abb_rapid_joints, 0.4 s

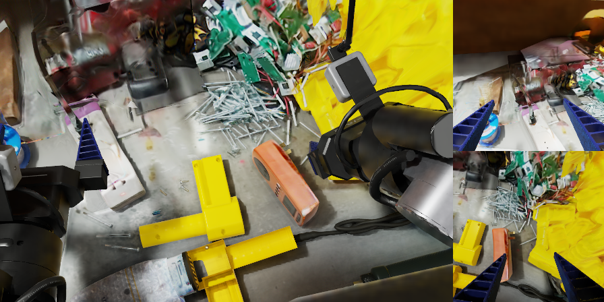R joints -24 -29 17 -139 -25 109 -61, 361 -157 152, 52 13 -84, 26 -96 2, 71. L joints 13 10 -1 -134 18 39 95, 435 210 187, 95 -16 -26, -16 -99 4, 103. Camera 144 41 843, 31 -7 -95, -22 -98 0
T_ROB_R: MoveAbsJ [-23.6,-29.1,17.5,-139.1,-25.1,108.6,-61.3], vmax, fine, tool0;
T_ROB_R: g_MoveTo 71.2;
T_ROB_L: MoveAbsJ [13.1,10.2,-0.8,-133.8,17.7,38.6,94.5], vmax, fine, tool0;
T_ROB_L: g_MoveTo 103.4;

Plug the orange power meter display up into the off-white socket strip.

T_ROB_R: MoveAbsJ [-41.6,-38.4,38.3,-131.9,-45.9,109.5,-39.7], vmax, fine, tool0;
T_ROB_R: g_MoveTo 70.3;
